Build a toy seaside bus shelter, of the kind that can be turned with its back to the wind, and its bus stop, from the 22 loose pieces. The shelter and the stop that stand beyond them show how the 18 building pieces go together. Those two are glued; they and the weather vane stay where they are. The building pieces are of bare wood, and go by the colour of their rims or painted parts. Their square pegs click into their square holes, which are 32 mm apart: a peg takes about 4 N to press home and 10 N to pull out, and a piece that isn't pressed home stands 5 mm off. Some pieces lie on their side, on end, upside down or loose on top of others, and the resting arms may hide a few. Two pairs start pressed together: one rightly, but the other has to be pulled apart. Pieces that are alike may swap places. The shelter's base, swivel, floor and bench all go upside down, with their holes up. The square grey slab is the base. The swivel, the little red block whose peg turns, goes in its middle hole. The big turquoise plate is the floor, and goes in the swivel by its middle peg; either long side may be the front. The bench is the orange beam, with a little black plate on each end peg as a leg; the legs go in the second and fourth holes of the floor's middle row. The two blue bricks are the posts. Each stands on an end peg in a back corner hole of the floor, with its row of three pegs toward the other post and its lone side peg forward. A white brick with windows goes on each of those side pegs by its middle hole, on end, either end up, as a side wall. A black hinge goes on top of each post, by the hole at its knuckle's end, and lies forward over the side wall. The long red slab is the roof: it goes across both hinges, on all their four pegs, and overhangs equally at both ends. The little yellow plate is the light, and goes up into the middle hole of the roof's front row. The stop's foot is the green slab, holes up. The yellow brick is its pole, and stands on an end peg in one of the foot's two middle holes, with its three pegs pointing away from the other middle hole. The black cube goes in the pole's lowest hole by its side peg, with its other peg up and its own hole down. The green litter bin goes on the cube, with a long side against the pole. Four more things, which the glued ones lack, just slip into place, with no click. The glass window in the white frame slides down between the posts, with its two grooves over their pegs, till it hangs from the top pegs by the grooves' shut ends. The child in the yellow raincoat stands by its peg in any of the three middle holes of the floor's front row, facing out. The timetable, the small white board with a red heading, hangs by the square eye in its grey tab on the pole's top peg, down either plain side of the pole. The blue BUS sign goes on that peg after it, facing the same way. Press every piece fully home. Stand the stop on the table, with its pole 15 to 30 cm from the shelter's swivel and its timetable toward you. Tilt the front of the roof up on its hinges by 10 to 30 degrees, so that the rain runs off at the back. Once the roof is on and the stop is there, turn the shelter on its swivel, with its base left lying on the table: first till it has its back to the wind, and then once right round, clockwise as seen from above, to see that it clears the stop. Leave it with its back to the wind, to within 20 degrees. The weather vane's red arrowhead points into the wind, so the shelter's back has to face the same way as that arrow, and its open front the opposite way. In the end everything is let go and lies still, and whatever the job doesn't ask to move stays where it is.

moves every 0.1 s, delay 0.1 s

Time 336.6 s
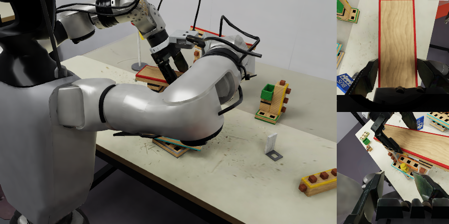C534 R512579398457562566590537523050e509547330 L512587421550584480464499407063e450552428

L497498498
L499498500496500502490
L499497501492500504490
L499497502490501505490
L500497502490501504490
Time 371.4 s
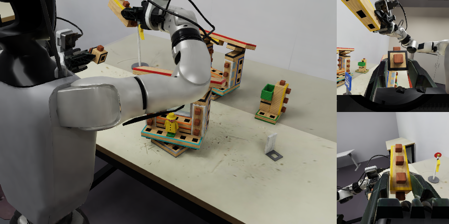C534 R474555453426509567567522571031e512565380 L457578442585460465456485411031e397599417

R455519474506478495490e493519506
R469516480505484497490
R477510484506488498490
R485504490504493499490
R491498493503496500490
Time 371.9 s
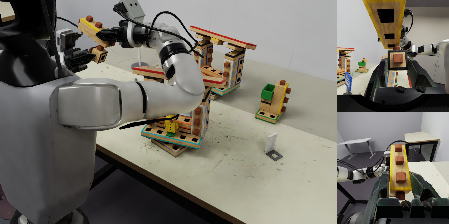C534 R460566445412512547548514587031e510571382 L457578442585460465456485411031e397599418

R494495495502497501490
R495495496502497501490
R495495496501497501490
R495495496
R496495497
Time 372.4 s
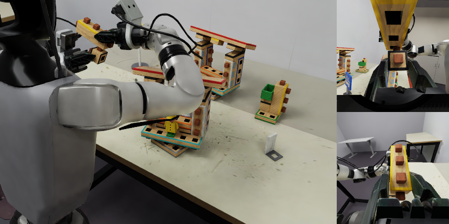C534 R459566444412512545547512588031e510572382 L457578442585461465456485411031e397599417

R496496497
R498496499
R499497500
R500498500
hold
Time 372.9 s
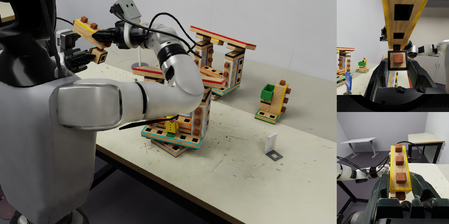C534 R457565443411511543545513589031e510572382 L457578442585461465456485411031e397599418

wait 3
L498500501
L496499501501501499490
L496499502
L497498502
L499498501
L500498500
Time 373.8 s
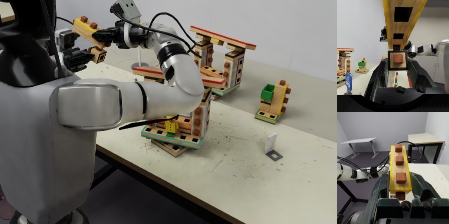C534 R457565443411511543544512589031e510572382 L456578443584460464456486412031e397599418

L500498500
L500498500
L500497501
L501497501e496495502
L501497501e495495502
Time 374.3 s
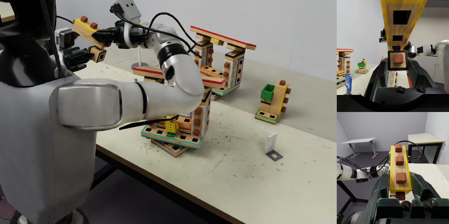C534 R457565443411511543545512589031e510572382 L456577442584460464455486412031e397598418

L501498500
L501499500
L501499500
hold
hold
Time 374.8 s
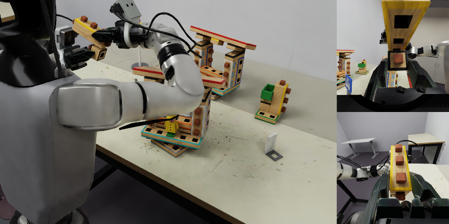C534 R457565443411511543544512589031e510572382 L456576443584460464456486412031e396597419

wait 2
R499504501 L501496500500500499490
R498507501499500499490 L502493499501500498490
R497510501498500499490 L502490499502501497490
R495513500496499499490 L502488498503501497490
R495512499496499499490 L501490498502501497490
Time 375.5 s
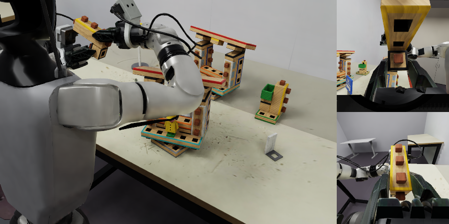C534 R458565444411510544545512589031e510572382 L457575443584460464456486411031e396597419

R496511499496499499490 L501492498502501497490
R496511499496499499490 L500492498502501497490
R496512499496499498490 L500492498502501497490
R496512500496499498490 L500492498502501497490
R496512500496499498490 L500492498502501497490
R496512499496499498490 L500493498502501497490
R496512499496499498490 L500493498502501497490
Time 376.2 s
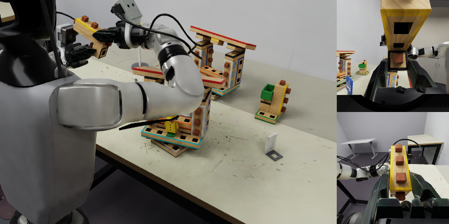C534 R458564444411510544545512589031e510572382 L457574443585460464456486411031e396597420

R496512499496499498490 L500493498501501497490
R496512499496499498490 L500494498501501497490
R496512500496499498490 L500494498501501497490
R496513500496499498490 L500494498501501497490
R496513500496499498490 L500495498501501497490
R496513500496500498490 L499495498501501497490
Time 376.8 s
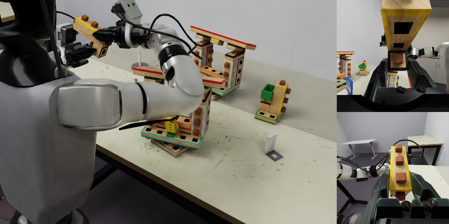C534 R458564444411509544545511589031e510572382 L458574443584460464456487411031e396597420

R496513499495500498490 L499495498
R495513499495500498490 L499495498
R496514499495499498490 L500496498
R496514500495499498490 L500496498
R496515500495499498490 L500497498
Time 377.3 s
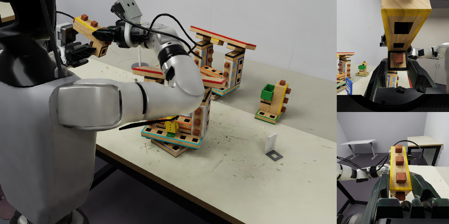C534 R458564444411509544545511589031e510572382 L457573443584459464456487411031e397597420

R496515500495499497490 L500497499
R496514500495500497490 L499497499
R496514500495500497490 L499497498
R496514500495500497490 L499497498
R496515500495499498490 L500497498
R496515500495499498490 L500497498
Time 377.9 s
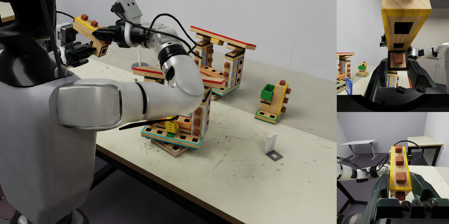C534 R458563444411508544545511589031e510572382 L457573443584459464456487411031e397597420

R496514500495500498490 L500497498
R496514500495500497490 L500497498
R496514500495500497490 L499497498
R496515500495499497490 L499497498
R496515500495499497490 L500497498
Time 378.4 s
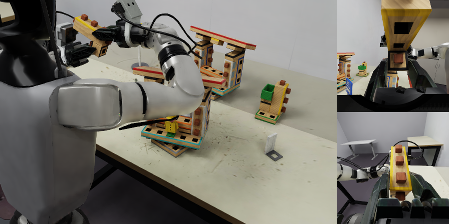C534 R458563444411508544545511589031e510572382 L458573443584459464456487411031e397597420

R498507500498500499490 L500499499501500499490
R500500500500500500490 L500500500500500500490
R499502500500500500514
R498503500499500500510
R498504500499500499507
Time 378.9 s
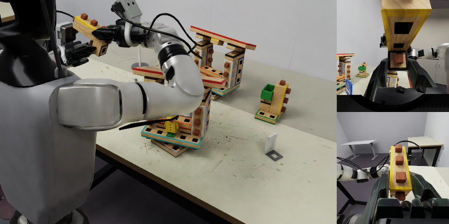C534 R458564444410508544545511589036e510572382 L458572442583458463455489411031e397597420

L500506502499499503490
L500506502499499503490
L500506502
R508499496 L500505501
R517498492 L500503501
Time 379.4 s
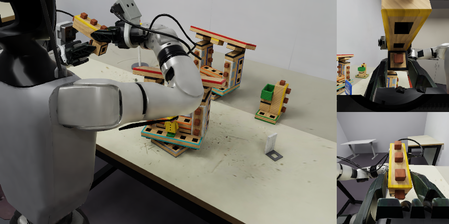C534 R458564444411509544545511589040e510572381 L458572443583458463455488411031e397596421

R526497489499500500500 L502512504504501508490
R528496489498501500500 L504522509509502514490
R535500497490507496505 L508539515517504525490
R541505504483514493505 L510551520522505532490
R542504503479518493508 L511561524526506539490
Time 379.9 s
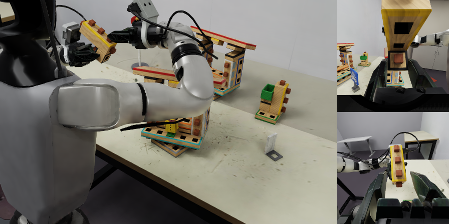C534 R469564441413514547549513586042e514570376 L459578445587475458454491411031e398593424

R540503499479520495506 L510566525527506542490
R532500494482517498500 L507567525526505542490
R524497492486513500500 L505566525525505541490e529478518
R513496494492507501500 L504558521522505535490e528483514
R505497497497503501500 L502552518519504529490
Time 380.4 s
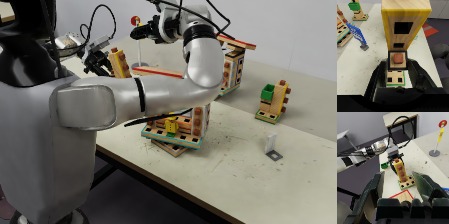C534 R485565440430537561571529564049e517560371 L465605457574550455448499414031e410583435

R501498500 L500542511511503518490
R501497500 L500531507507502510490
R502498501 L500516505504500504490
R502498500 L501505503
R501498500 L503498502
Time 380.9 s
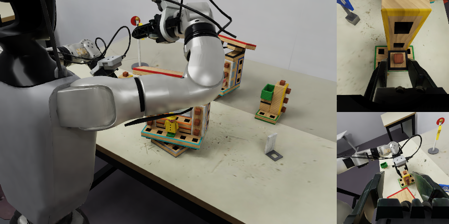C534 R486565439431538561572531562049e517559371 L465620460559571461446498416031e418582437

L503498501
L502498501
L502498501
L502498501
L502498501
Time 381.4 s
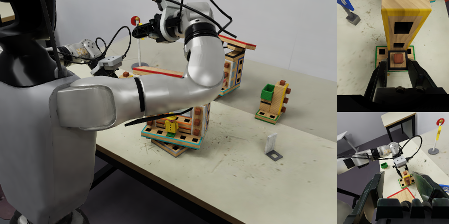C534 R486564439431538561572531562049e517559371 L465620460559571461446499416031e418582437

L501498501
hold
hold
L500501500499500498490
L498503500499500496490
L498503500499500497490
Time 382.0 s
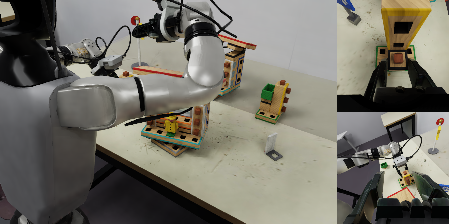C534 R486564439431538562572531562049e517559371 L465621460559571462446500416031e418582437

L500502499
L500503498
L500502498
L500503498
L500503498
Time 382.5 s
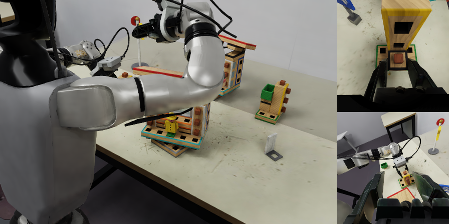C534 R486564439431538562572531562049e517559371 L465621460560570462446501416031e418582437

L500504499
L500504499
L500503499
L500502499
L500502499
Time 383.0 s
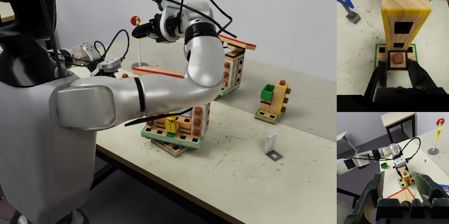C534 R486564439431538562572531562049e517559371 L465622460561569461446500416031e419583437

hold
hold
hold
L499504499
L499506499
L499508499501500501490
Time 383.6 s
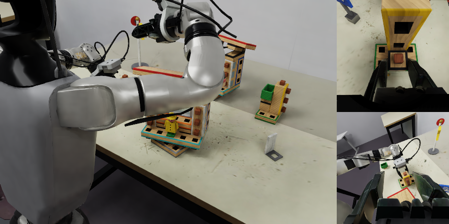C534 R486564439431538562572531562049e517559371 L465623460561569461446500416031e419583437

L498509499
L498508499
L498507498
L497507498
L497506498
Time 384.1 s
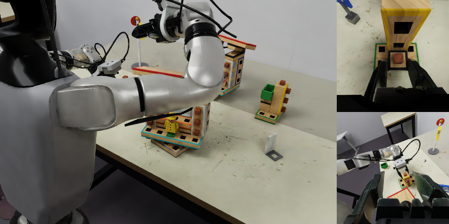C534 R486564439431538562572531562049e517559371 L466624460561569462445502416031e420583436

L497506499499499503490
L497506498499499503490
L497506499
L498504498
L497504499
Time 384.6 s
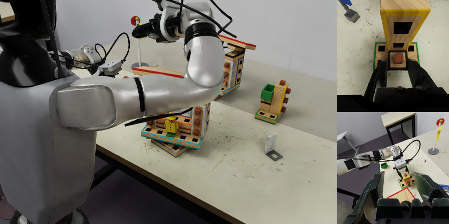C534 R486564439431538562572531562049e517559371 L466624460561570462446502416031e420584436

L498503499
L498503499
L498503499
L498503499
L498503499
L498503499
L498503499
L498503499
L499501499
L501500500500500500490
L501500500500500500514
L500500499500500500514
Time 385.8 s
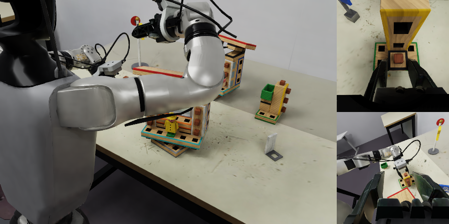C534 R486564439431538562572531562049e517559371 L466624460561570462446501416032e420584436

L500500499500500500511
L503496501
L503495502
L503495502
L503495501
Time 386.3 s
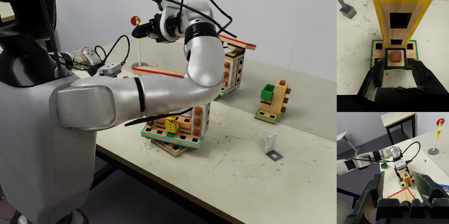C534 R486564439431538562572531562049e517559371 L465626459560571462446500416043e419584436

L496488506
L488481509
L476478511501500501500
L468478509502500503500
L457485503505501508500
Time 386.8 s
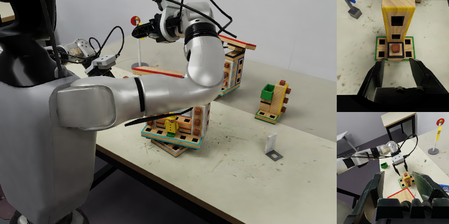C534 R486564439431538562572531562049e517559371 L459620463559572464447502415043e415581437

L447493497507502512500
L441496494509502516518
L440495494510502516518e457472486
L441496496510502515518e464468485
L443499494509502515510
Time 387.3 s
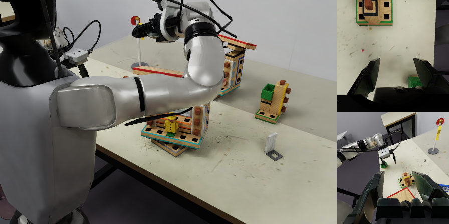C534 R486564439431538562572531562049e517559371 L432616464540588475446501416062e397573433

L451504493507502513505
L456502496507501511500
L474508498505501506500
L485513498503500504500
L493511499
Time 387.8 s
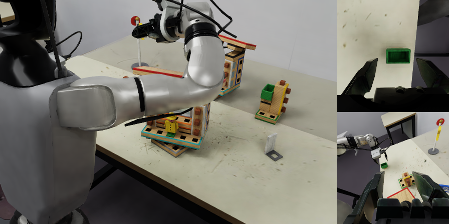C534 R486564439431538562572531562049e517559371 L414618462524596484444501417069e388563428

L493507500
L494503500
L495502500
L494501501
L494501501
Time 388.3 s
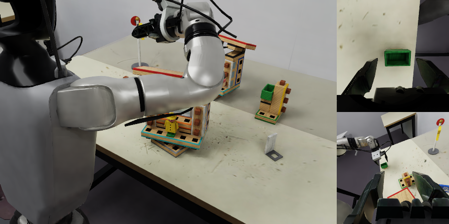C534 R486564439431538562572531562049e517559371 L414620461524596484443501418069e388564428

L495500502
L497500501
L498499501
hold
hold
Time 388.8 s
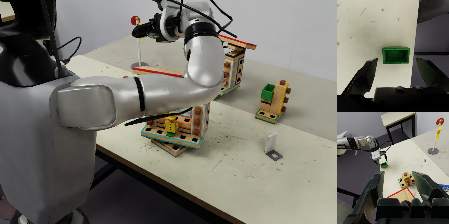C534 R486564439431538562572531562049e517559371 L412620461522596485444500417069e388564427

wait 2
L503508499
L505516498
L506522497
L505524495
L504520496
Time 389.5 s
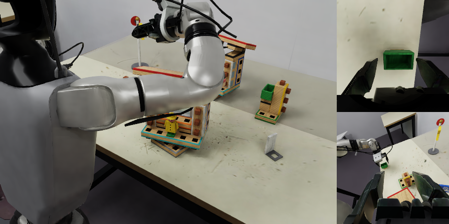C534 R486564439431538562572531562049e517559371 L414624461523596485444501417069e388566428

L503515497
L501509497
L500505498
L499503498500500500460
L500502499500500500460
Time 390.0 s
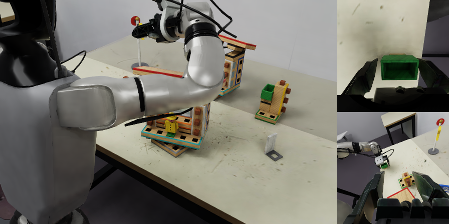C534 R486564439431538562572531562049e517559371 L415629460523596486444501417062e389569428

L500502498500500500460
L501501499499500500460
L501501499499500500460
L500502499499500500460
L501501499
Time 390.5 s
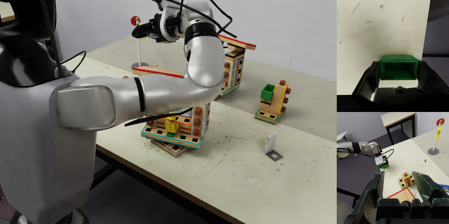C534 R486564439431538562572531562049e517559371 L415629460523596486444501417052e389568428

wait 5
L503491500
L507482501
L521481505499499499490
L533484510500497498490
L549488512500496498490
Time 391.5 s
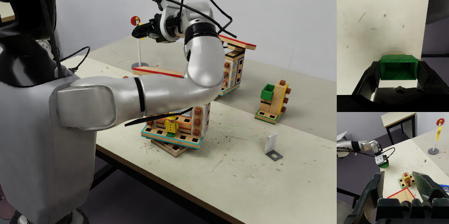C534 R486564439431538562572531562049e517559371 L420626460523596484444499417052e390568429

L555489512500496500490
L560484509500497501490
L557480507501497502490
L552474504502497503490
L549471501503498502490
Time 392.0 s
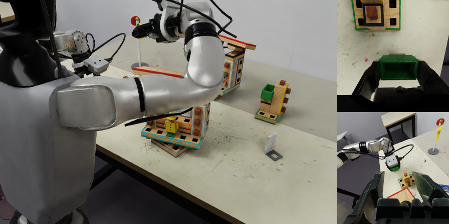C534 R486564439431538562572531562049e517559371 L448620463525595482445499416052e404573437

L541474498503498502490
L535479496503498501490
L524492496503498500490e517490503
L517502498503498500490e511493502
L509503498
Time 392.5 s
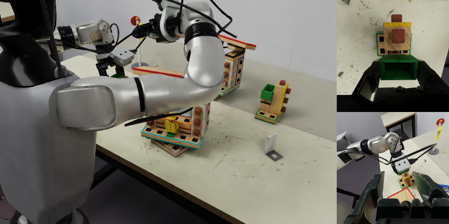C534 R486564439431538562572531562049e517559371 L464613460523596485446500416052e417571440

L506499500
L503495503
L503495502
L504495502
L504495502
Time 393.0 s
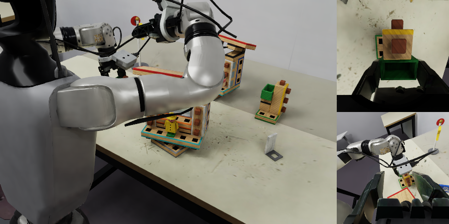C534 R486564439431538562572531562049e517559371 L465614460522596486447499415052e418571440

L503495502
L502496501
L502497501
L501498501
hold
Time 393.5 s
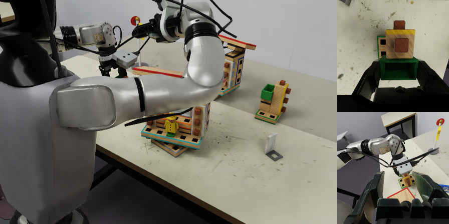C534 R486564439431538562572531562049e517559371 L466614460523596486447501415052e419570440

hold
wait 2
L501500499501500502490
L503500498503500504490
L502502498503500505490
L499504499502500504490
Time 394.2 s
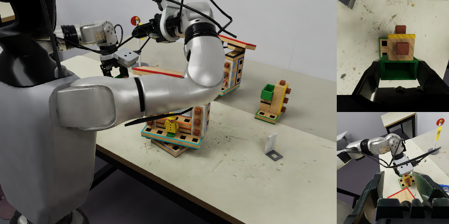C534 R486564439431538562572531562049e517559371 L467613460523597488447502415052e419570440

L498505499
L499504499
L498505499e500495501
L498506500e500494501
L499506497
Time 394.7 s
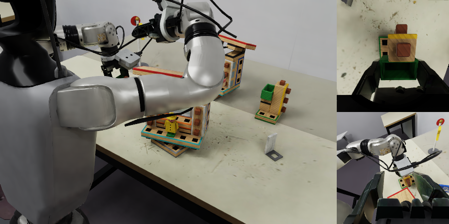C534 R486564439431538562572531562049e517559371 L467613460521597490447503415052e420569440

L499506498
L499504499
L499504499
L499504499
L499504499
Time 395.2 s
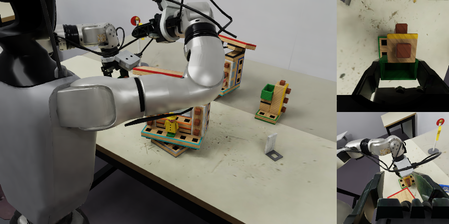C534 R486564439431538562572531562049e517559371 L467614460520597490447502415052e420568440

L499504498
L499504498
L499503498
L499503498
L499503498
L499503498
L499503498
L499503499
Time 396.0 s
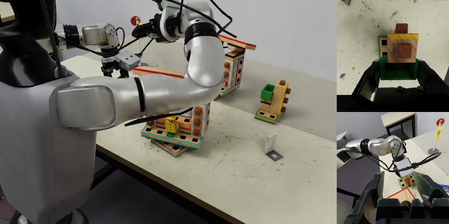C534 R486564439431538562572531562049e517559371 L467614460520597490447502415052e420568440

L499503498
L499503498
L499503499
L499503498
L499501498
L499500498
L499500498
L499500497
L499500497
L499500496
L499500497
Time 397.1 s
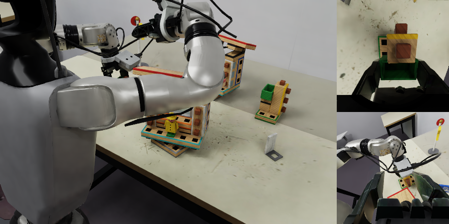C534 R486564439431538562572531562049e517559371 L467614460520597490447502415052e420568440

L498500496
L498501498
L499501499
L500502500e501495500
L500503501e501496500
